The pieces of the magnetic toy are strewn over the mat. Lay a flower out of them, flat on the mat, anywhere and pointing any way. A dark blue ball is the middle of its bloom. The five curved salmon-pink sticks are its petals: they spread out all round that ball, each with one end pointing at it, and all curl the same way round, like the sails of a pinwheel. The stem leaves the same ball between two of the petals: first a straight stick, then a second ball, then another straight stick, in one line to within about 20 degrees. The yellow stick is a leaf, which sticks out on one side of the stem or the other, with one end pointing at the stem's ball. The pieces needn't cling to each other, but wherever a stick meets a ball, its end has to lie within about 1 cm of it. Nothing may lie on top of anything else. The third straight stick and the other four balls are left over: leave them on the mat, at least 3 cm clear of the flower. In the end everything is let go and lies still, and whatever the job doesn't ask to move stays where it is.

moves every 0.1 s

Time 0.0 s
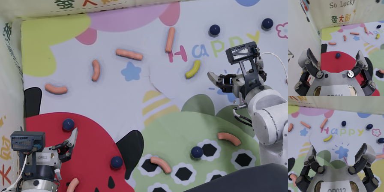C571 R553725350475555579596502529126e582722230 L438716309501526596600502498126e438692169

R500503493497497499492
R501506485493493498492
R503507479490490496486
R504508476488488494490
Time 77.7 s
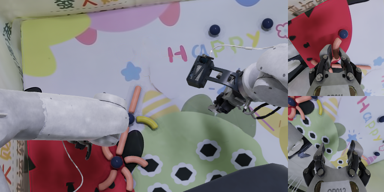C571 R540715324468593515545501589074e585592274 L449745306458590509520499598019e430625285

L517500469e492512500
L518502467
L517501468
L515504471
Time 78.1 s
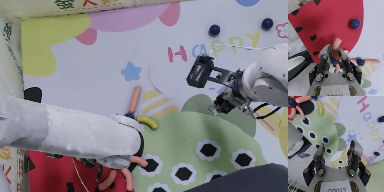C571 R540715324468593515545501589074e585592274 L456745294458590509519499598019e430629285

L515508473e502519504
L511517479e501527504
L509525484
L505525492
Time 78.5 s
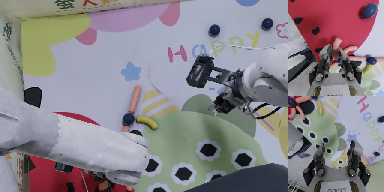C571 R540715324468593515545501589074e585592274 L460752287459591509520499598019e432637287

L504524497
L503518500
L502512500
L501507500e498510499
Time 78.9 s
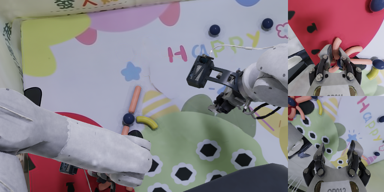C571 R540715324468593515545501589074e585592274 L461758287459591509520499598019e435642288

L501505500e496509499
L501503499500499500514
L500501500500500500512
L500500501500500500508
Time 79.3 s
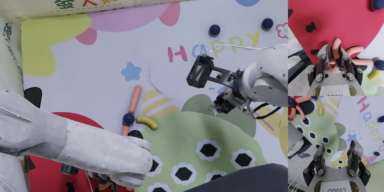C571 R540715324468593515545501589074e585592274 L462759287459591509520499598029e434644288

hold
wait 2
L500484500
L500467500
L501459502501500499530
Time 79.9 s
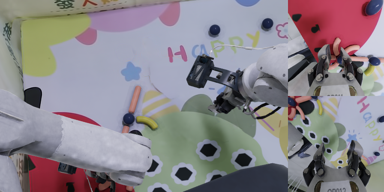C571 R540715324468593515545501589074e585592274 L461751287458590509519500598035e432639287

L501459502501501499530
L501475501500501500519
L502492501
hold
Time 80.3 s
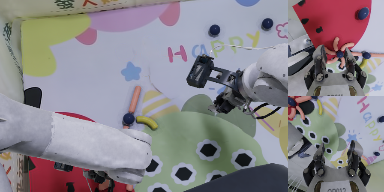C571 R540715324468593515545501589074e585592274 L462743287459591509520499598059e429633286

hold
hold
L503500513500506499515
L506500527500513499515
L506499535500515499510
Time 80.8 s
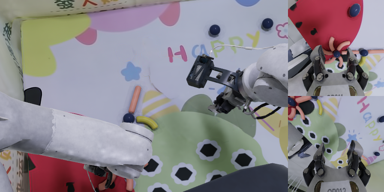C571 R540715324468593515545501589074e585592274 L463743294461591513532500595073e430631286

L505500534500514499500
L505489537500514499500
L507478539500515499500
L508471543501514499500
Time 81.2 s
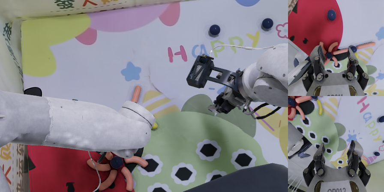C571 R540715324468593515545501589074e585592274 L466738309466592520553501585075e430627285

L508471542501514499500
L508471543501514498500
L508472542500514498500
L508472542500514499500e503483496
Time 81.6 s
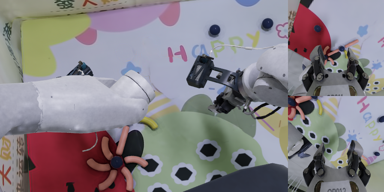C571 R540715324468593515545501589074e585592274 L469727326474593526571500571075e428621283

L508472542500514499500e506483496
L506470543500514500500
L507471541500513499500
L505482525500507499500
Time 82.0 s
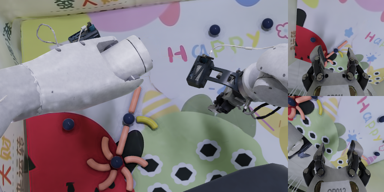C571 R540715324468593515545501589074e585592274 L472716341481593530583499555075e431615282

L499494509e508491498
L498501500
hold
hold
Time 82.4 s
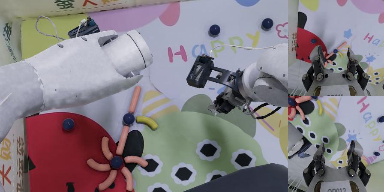C571 R540715324468593515545501589074e585592274 L472715343481593530583499555075e433614282

hold
hold
hold
hold
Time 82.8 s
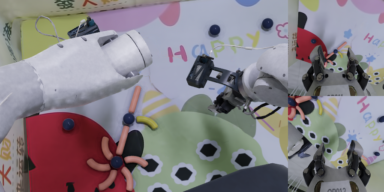C571 R540715324468593515545501589074e585592274 L472715343481593530583499555075e433613282

hold
hold
hold
hold
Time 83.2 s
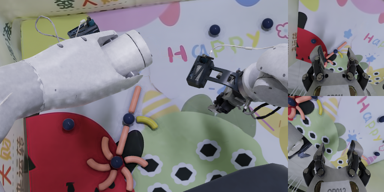C571 R540715324468593515545501589074e585592274 L472715343481593530583499555075e433613282

hold
hold
hold
hold
